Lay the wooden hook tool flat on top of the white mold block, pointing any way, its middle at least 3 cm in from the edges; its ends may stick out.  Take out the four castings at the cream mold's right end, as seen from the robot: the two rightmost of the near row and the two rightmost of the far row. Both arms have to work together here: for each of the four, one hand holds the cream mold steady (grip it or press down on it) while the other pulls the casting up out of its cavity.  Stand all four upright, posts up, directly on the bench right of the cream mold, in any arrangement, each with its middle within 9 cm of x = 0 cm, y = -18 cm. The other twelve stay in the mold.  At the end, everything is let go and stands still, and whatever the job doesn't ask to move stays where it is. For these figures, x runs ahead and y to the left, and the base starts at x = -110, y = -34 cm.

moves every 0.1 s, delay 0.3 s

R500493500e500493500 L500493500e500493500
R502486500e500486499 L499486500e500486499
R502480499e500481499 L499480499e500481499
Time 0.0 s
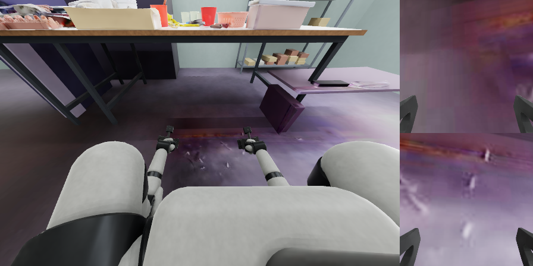C546 R582663387514568572597477504089e573606271 L443661387487568572598521497089e452606271

R501478499e500479499 L499478499e500478499
R501478499e499478499 L499478500e500478500
R501478500e499478500 L499478500e500478500
R501478500e500478500 L500478500e500478500
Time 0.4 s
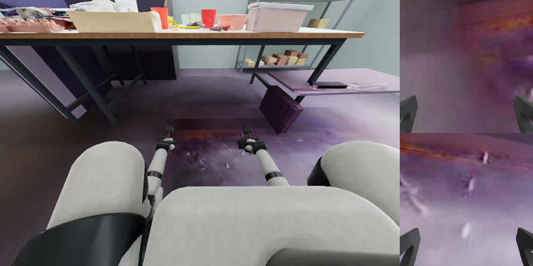C546 R582663387514568572597477504089e573607271 L443661387487568572598521497089e452607271

R500478500e500478500 L499478499e500478499
R501478499e500478499 L500478499e500478499
R501478499e500478499 L500478499e500478499
R501478500e500478500 L499478500e500478500
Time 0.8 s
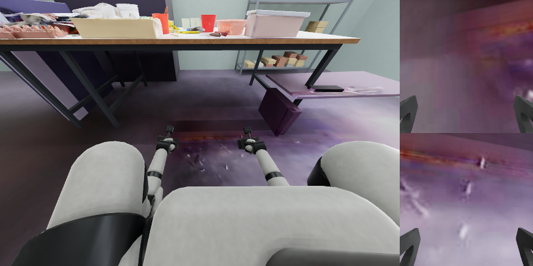C546 R582663387514568572597477504089e573607271 L443661387487568572598521497089e452606271

R501477500e499478500 L499478500e500478500
R501478500e499478499 L499477500e500478500
R501478499e500478499 L500477500e500478500
R501477500e500478499 L500478500e500478500
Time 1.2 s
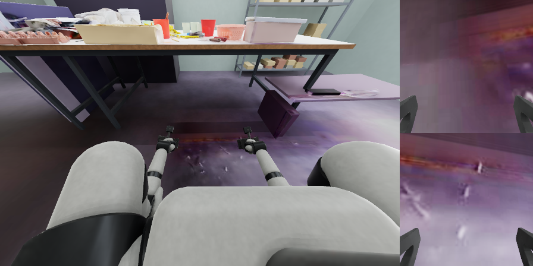C546 R582663387514568572597477504089e573607271 L443661387487568572598521497089e452606271

R501478499e500478499 L500478500e500478499
R501478499e500478499 L500478499e500478499
R501478499e500478500 L500478499e500478499
R501478500e499478500 L500478499e500478499
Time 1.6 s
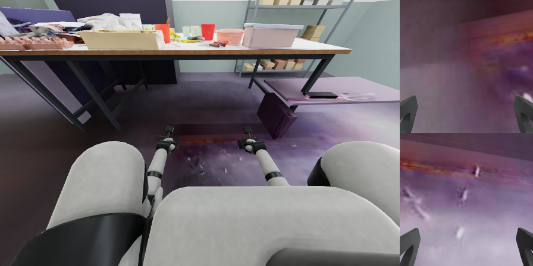C546 R582663387514568572597477504089e573607271 L443661387487568572598521497089e452606271

R501478500e499478500 L500478500e500478500
R501477500e500478500 L500478500e500478500
R501477500e500478500 L500478500e500478500
R501478500e500478499 L500478499e500478499
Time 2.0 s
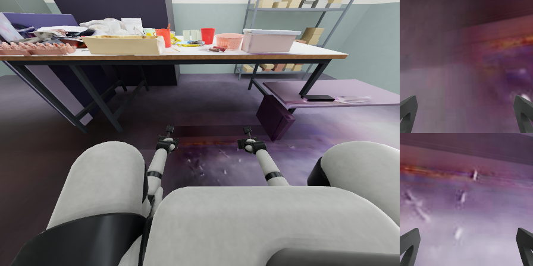C546 R582663387514568572597477504089e573607271 L443661387487568572598521497089e452607271

R501478499e500478499 L500478499e500478499
R501478499e500478499 L500478500e501478500
R501478499e500478499 L500478500e501478500
R501478500e499478500 L500477500e500478500
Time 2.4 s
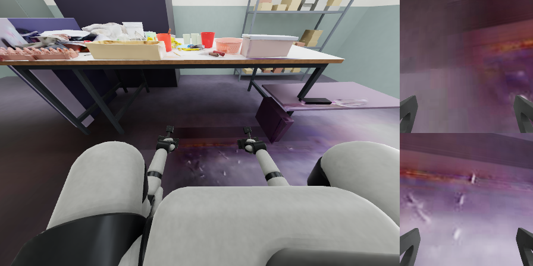C546 R582663387514568572597477504089e573607271 L443661387487568572598521497089e452607271

R501478500e499478500 L500477500e500478500
R501478500e500478500 L499478500e500478500
R501478499e500478499 L499478500e500478500
R501478499e500478499 L499477500e500478500
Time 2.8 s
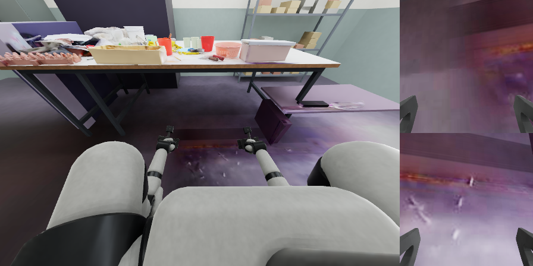C546 R582663387514568572597477504089e573607271 L443661387487568572598521497089e452607271

R501478500e500478500 L499477500e500478500
R501478500e500478500 L499478500e500478500
R501478499e499478499 L499478500e500478500
R501478499e499478499 L499478500e500478499
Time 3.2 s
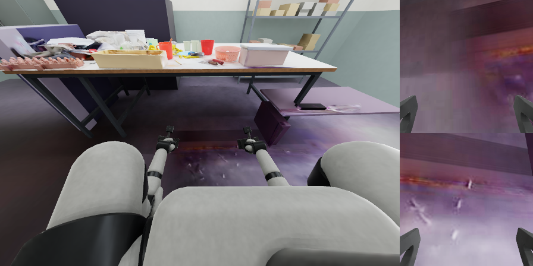C546 R582663387514568572597477504089e573607271 L443661387487568572598521497089e452606271

R501478500e500478500 L500478499e500478499
R501478500e500478500 L500478499e500478499
R501478499e500478499 L500478500e500478500
R501478499e500478499 L499478500e500478500
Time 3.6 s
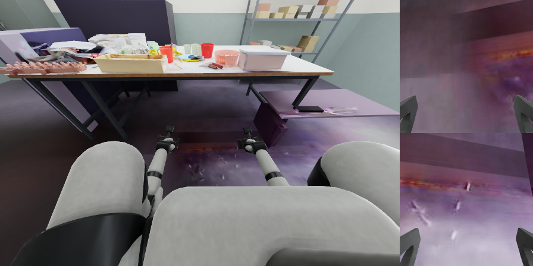C546 R582663387514568572597477504089e573607271 L443661387487568572598521497089e452606271

R501478500e500478499 L499477500e500478500
R501478500e500478500 L500477500e500478500
R501478499e499478499 L500477500e500478500
R501478499e499478499 L499478500e500478500
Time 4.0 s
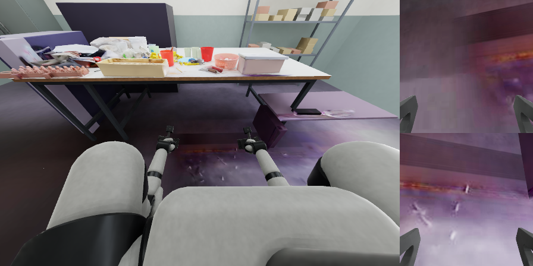C546 R582663387514568572597477504089e573607271 L443661387487568572598521497089e452606271

R501478499e500478499 L500477500e500478500
R501478500e500478500 L500477500e500478500
R501478500e500478500 L500478500e500478500
R501477500e500478500 L499478500e500478500
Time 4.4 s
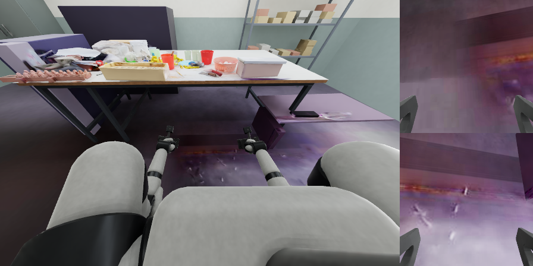C546 R582663387514568572597477504089e573607271 L443661387487568572598521497089e452607271

R501478499e500478499 L499477500e500478500
R501478499e499478499 L500477500e500478500
R501478499e499478499 L500477500e500478500
R501477500e500478500 L500477500e500478500
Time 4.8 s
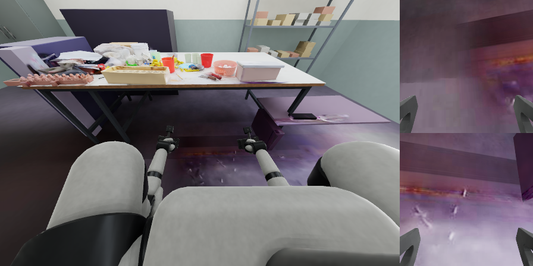C546 R582663387514568572597477504089e573607271 L443661387487568572598521497089e452607271

R501477500e500478500 L500478500e500478500
R501478500e500478500 L500478500e500478500
R501478499e500478500 L500477500e500478500
R501478499e500478499 L500478499e500478499
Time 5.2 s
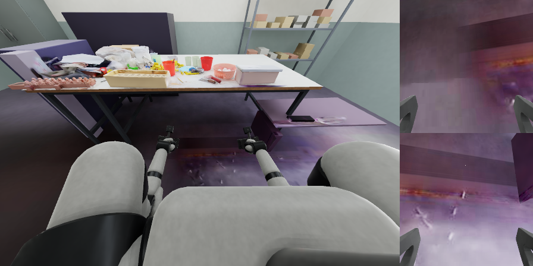C546 R582663387514568572597477504089e573607271 L443661387487568572598521497089e452606271

R501478499e499478500 L500478500e500478500
R501478500e499478500 L499477500e500478500
R501484500e500484500 L500483500e500484500
R501491500e500491500 L500491500e500491500
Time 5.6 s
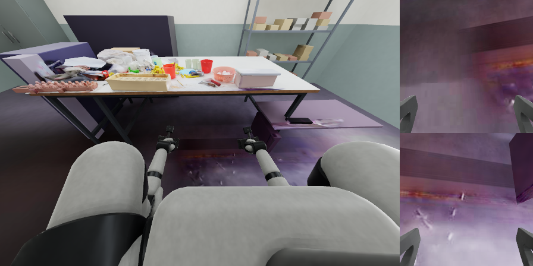C546 R582663387514568572597477504089e573607271 L443661387487568572598521497089e452607271

R501497499e500496500 L499496500e500496500
Re499498499 L500498500e500498500
Re499498500 L500498500e500498500
Re499498500 L500498500e501498500
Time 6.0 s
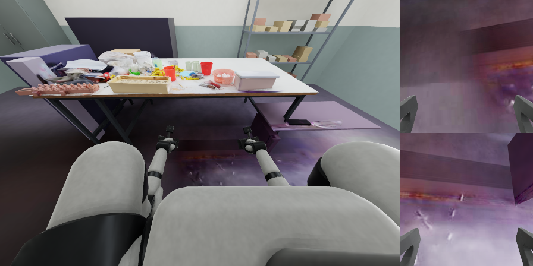C546 R582663387514568572597477504089e573607271 L443661387487568572598521497089e452607271

L500498500
L500497501
R500498500 L500498500
R500498500
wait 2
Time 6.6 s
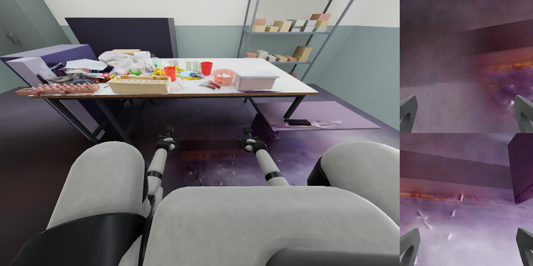C546 R582663387514568572597477504089e573607271 L443661387487567573598521497089e452607271

R500492500e500492500 L500492500e500492500
R500485500e500485500 L500485500e500485500
R500479500e500479500 L500480500e500480500
R500478500e500478500 L500478500e500478500
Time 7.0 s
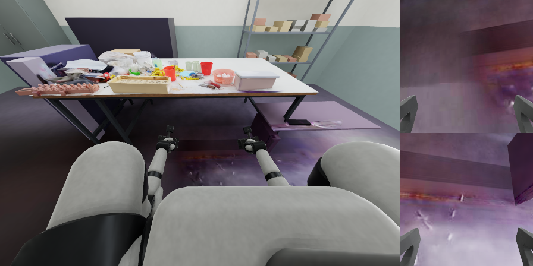C546 R582663387514568572597477504089e573606271 L443661387488567573598521497089e452606271

R500478500e500478500 L500478500e500478500
R501478500e500478500 L500478500e500478500
R500478500e500478500 L500478500e500478500
R500478500e500478500 L499478500e500478500
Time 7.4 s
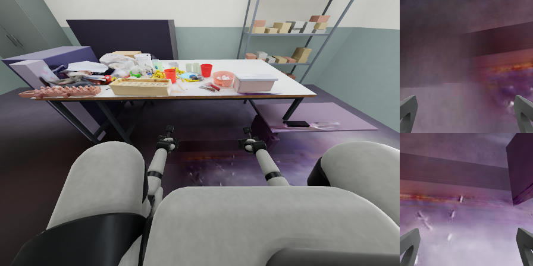C546 R582663387514568572597477504089e573607271 L443661387488567573598521497089e452607271

R500478500e500478500 L500478500e500478500
R500478500e500478500 L500478500e500478500
R500478500e500477500 L500478500e500477500
R500478500e500477500 L500478500e500477500
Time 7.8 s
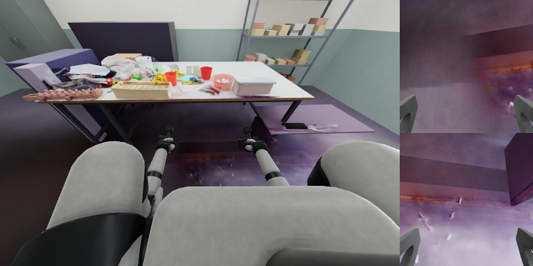C546 R582663387514568572597477504089e573607271 L443661387488567573598521497089e452606271

R500478500e500478500 L500478500e500477500
R500479500e500478500 L500479500e500478500
R500479500e500478500 L500479500e500478500
R500478500e500478500 L500479500e500478500
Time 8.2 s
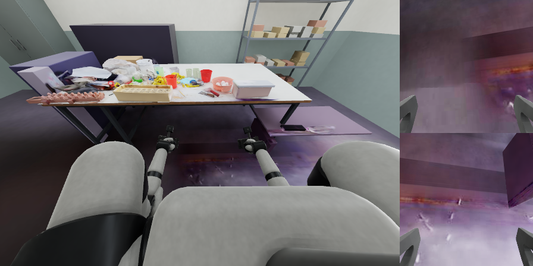C546 R582663387514568572597477504089e573607271 L443661387488567573598521497089e452607271

R500479499e500478500 L500479499e500478500
R500479499e500478500 L500479499e500478500
R500478500e500477500 L500478500e500477500
R500477501e500477500 L500478500e500477500
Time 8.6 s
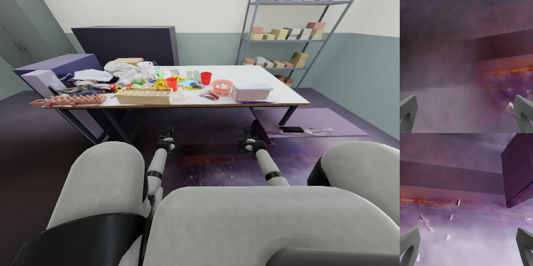C546 R582663387514568572597477504089e573607271 L443661387488567573598521497089e452606271

R500478500e500478500 L500478500e500478500
R500479500e500478500 L500478500e500478500
R500479500e500478500 L500479500e500478500
R500478500e500478500 L500478500e500478500
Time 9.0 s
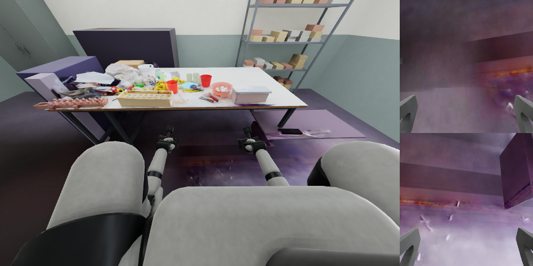C546 R582663387514568572597477504089e573607271 L443661387488567573598521497089e452607271

R500478500e500478500 L500478500e500478500
R500478500e500478500 L500478499e500478500
R500478500e500477500 L499478499e500477500
R500478500e500477500 L499478500e500477500
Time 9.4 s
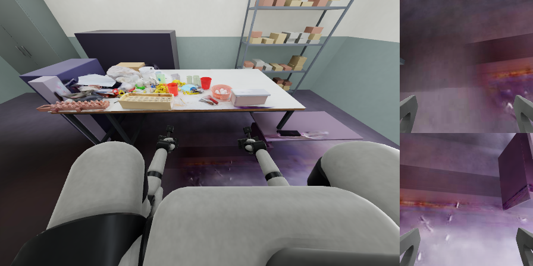C546 R582663387514568572597477504089e573607271 L443661387488567573598521497089e452606271

R500478500e500478500 L500478500e500478500
R500478500e500478500 L500478500e500478500
R500479500e500478500 L500479500e500478500
R500482500e500482500 L500482500e500482500
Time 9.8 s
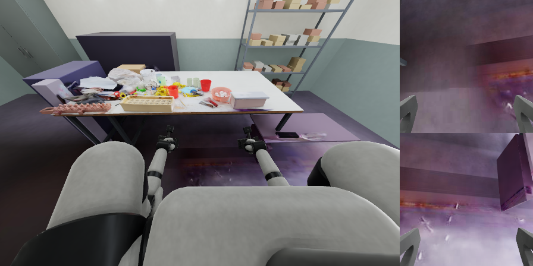C546 R582663387514568572597477504089e573607271 L443661387488567573598521497089e452607271

R499489500e500489500 L500489500e500489500
R500496500e500494500 L500495500e501494500
R502500499e499496500 Le501496500
R502500499e499496500 Le501496500
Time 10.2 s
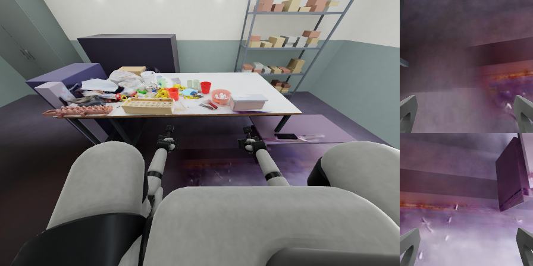C546 R582662387513568572597477504089e573607271 L443660387488567573598521497089e452607271

Re499496500 Le501496500
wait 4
R496495506502498499500 L503497503501502500500
R491491512503496499500 L507496506502504499500
R478480524507491497500 L516492513503509499500
R468470536511486495500 L526490518504514498500
R453456546516480494495 L531485522505519498493
R445451547517477492495 L532483523506521498493
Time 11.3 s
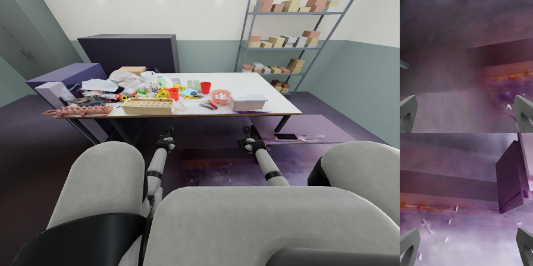C546 R579661390512566574597475507089e573605273 L446659388492566574598521493089e451606272

R429444544518472490493 L536483519506525498491
R420440541520468489500 L539484515505527499495
R407438529521463486494 L536485506504529500491
R401441517520461484500 L532485501503531501494
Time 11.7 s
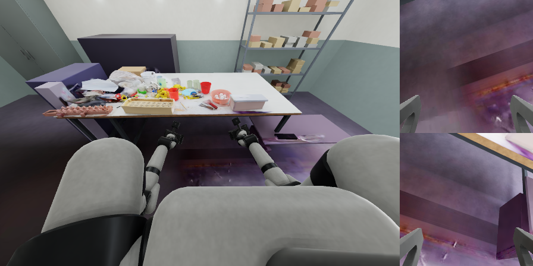C546 R557644407492548587587461530082e573600281 L460653397517559579593518467081e447602275

R395451497519456481492 L524489491501532503491
R398460484519455478495 L518491485500532504494
R411479465516453474492 L506494476498531506490
R421493452514452472500 L497496470497531507494
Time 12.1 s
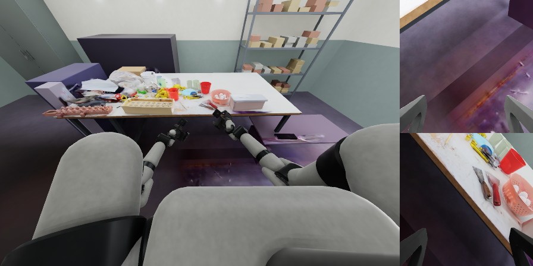C546 R513621411446530579542429556072e572590293 L475647396553556564567520428068e440595279

R448511443511453468492 L484497464495529508490
R469525439509455466500 L475498461494528509494
R499533441507457464493 L465496458493526510491
R524540446505460461500 L459495456493524510494
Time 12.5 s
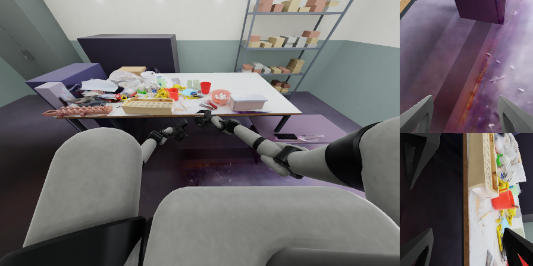C546 R486621394421544544481416551063e571580301 L475645386569561539534521408057e432589280

R550537458504465461494 L453492457493521510491
R564531465502468462500 L450490458492519510495
R575521477501473464495 L450488462493515510493
R579513484500477465500 L451486466494513509500
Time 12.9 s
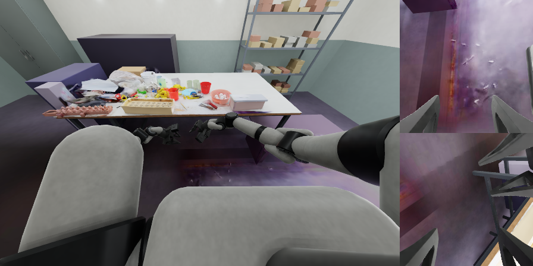C546 R491637370440580505422440515054e572569306 L461643368569572509498514401045e423580278

R572502492500483471500 L457486471495511508495
R565497495500486475500 L464487475495509506500
R546494498500491483500 L474490483497506504500
R532495499499494488500 L481492489498504503500e493478502
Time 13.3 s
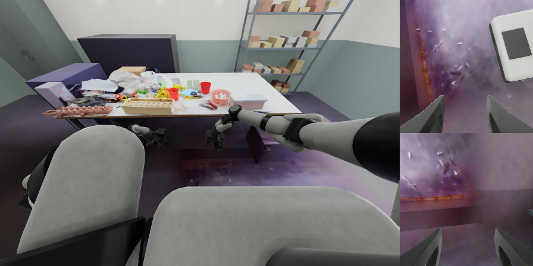C546 R521644362483598492403482486049e573559309 L444639354560579489477503403038e416571275

R515496500499497494500 L489495495e496483503
R506498500500498497500 L493496500
R499498499 L498496504
L498498503
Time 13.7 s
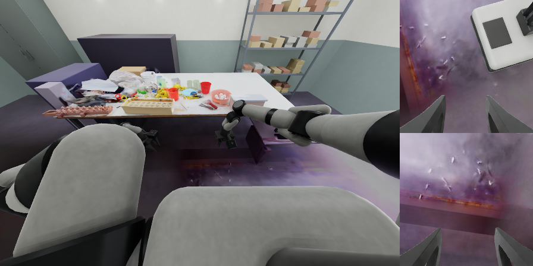C546 R536643362501600490402499478049e573554310 L437637348555581480470497405037e413566274

R499498500 L498498503
R498498500 L498498503
R499498499 L499498502
R498498500 L499498502
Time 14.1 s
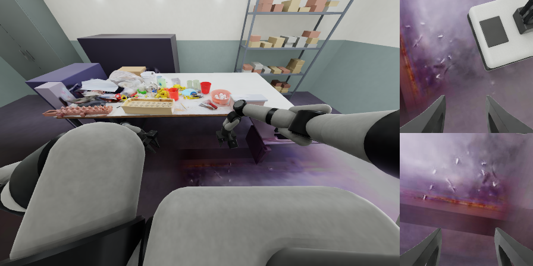C546 R536643362502600490402500478049e573554310 L436637348555581481470498405037e413565274

R499498500 L500498501
L500498501
hold
B505501501
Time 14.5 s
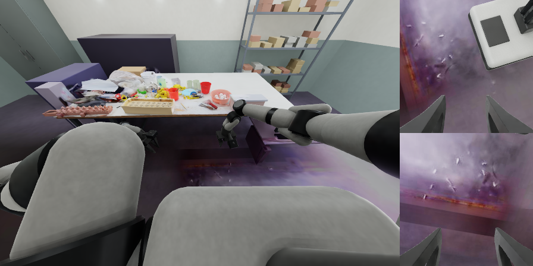C546 R536643362502600490403500477049e573554310 L436636348555581482470498404037e413564275

B510502503
B515503503
B518504504
B519504504
B519504504
B519504504
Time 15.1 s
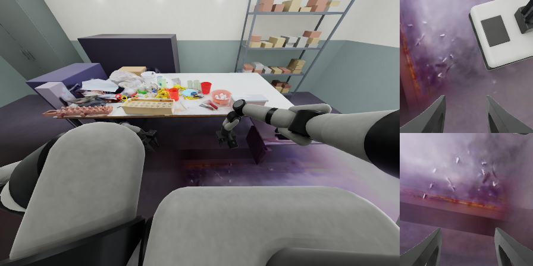C546 R536643362502600490403500477049e573554310 L436636348555581482471498404037e413564274

B519504503
B520504503
B520504504
B520504504
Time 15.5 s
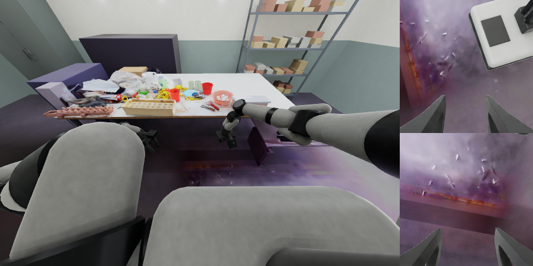C546 R536643362502600490403500477049e573554310 L436636348555581482471498404037e413564275

B520504504
B519504504
B519504504
B519504504
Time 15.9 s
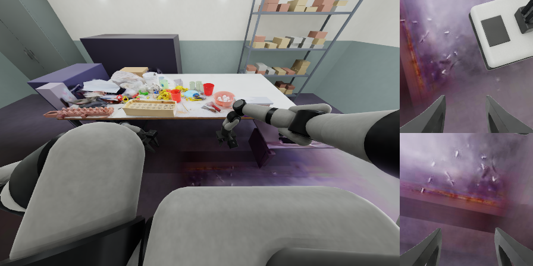C546 R536643362502600490403500477049e573554310 L436636348555581482471498404037e413564274

B519504504
B519504503
B519504503
B519504504
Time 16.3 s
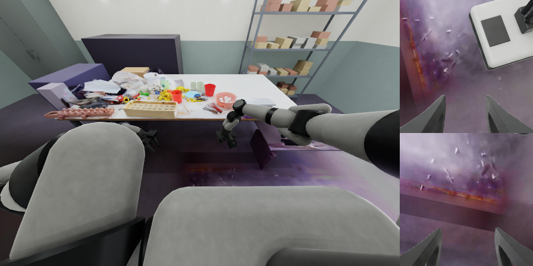C546 R536643362502600490403500477049e573554310 L436636348555581482471498404037e413564275

B520505504
B520505504
B520505504
B519504504
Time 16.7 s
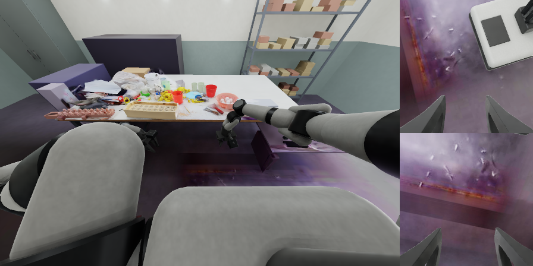C546 R536643362502600490403500477049e573554310 L436636348555581482471498404037e413564275

B519504504
B519504503
B519504503
B520504504
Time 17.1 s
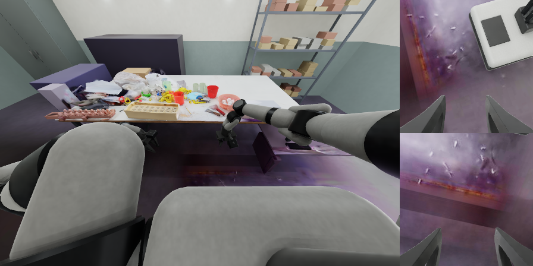C546 R536643362502600490403500477049e573554310 L436636348555581482471498404037e413564275

B520504504
B519504504
B519504504
B519504504
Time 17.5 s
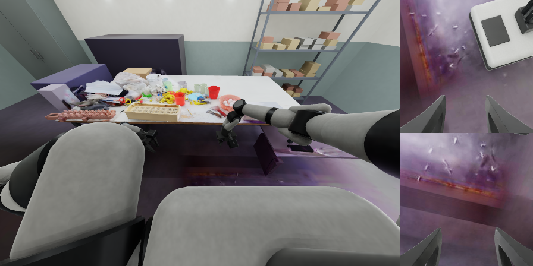C546 R536643362502600490403500477049e573554310 L436636348555581482471498404037e413564274

B519504504
B520504503
B520504503
B520504504
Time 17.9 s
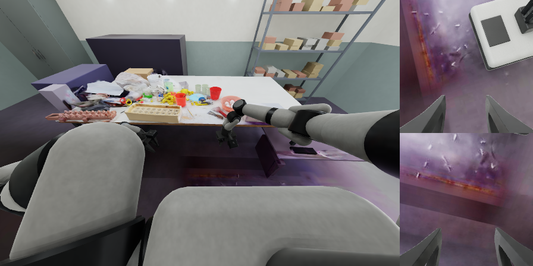C546 R536643362502600490403500477049e573554310 L436636348555581482471498404037e413564275

B519504504
B519504504
B519504504
B519504504
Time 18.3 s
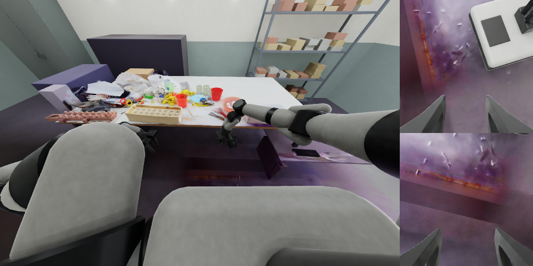C546 R536643362502600490403500477049e573554310 L436636348555581482471498404037e413564274

B519504504
B519504503
B519504503
B520504504
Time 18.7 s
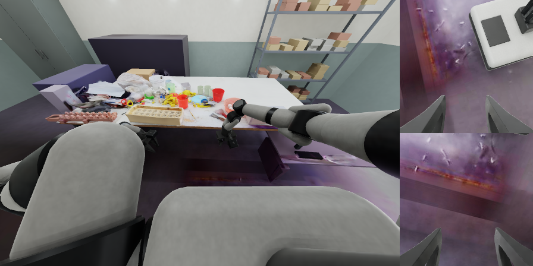C546 R536643362502600490403500477049e573554310 L436636348555581482471498404037e413564275

B520505504
B520505504
B520505504
B519504504
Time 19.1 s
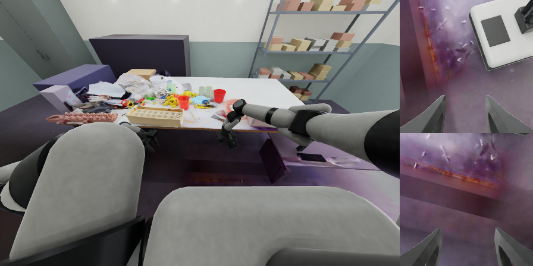C546 R536643362502600490403500477049e573554310 L436636348555581482471498404037e413564275

B519504504
B519504504
B519504503
B520504503
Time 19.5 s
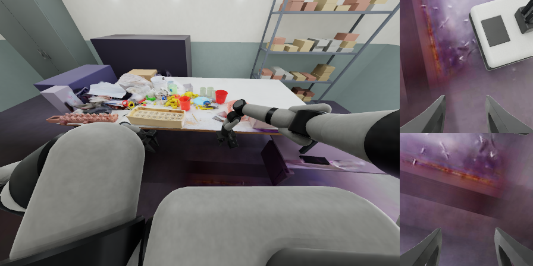C546 R536643362502600490403500477049e573554310 L436636348555581482471498404037e413564275

B520504504
B520504504
B519504504
B519504504
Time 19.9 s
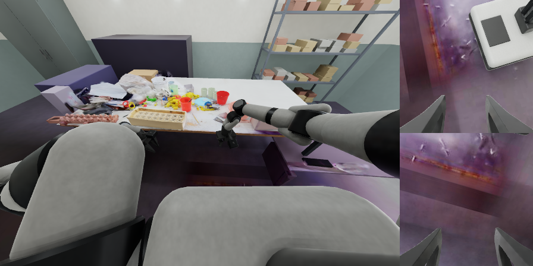C546 R536643362502600490403500477049e573554310 L436636348555581482471498404037e413564274

B519504503
B519504504
B520504504
B520504504
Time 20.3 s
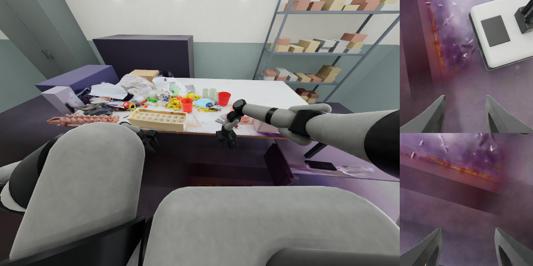C546 R536643362502600490403500477049e573554310 L436636348555581482471498404037e413564275

B520504504
B519504503
B519504503
B519504504
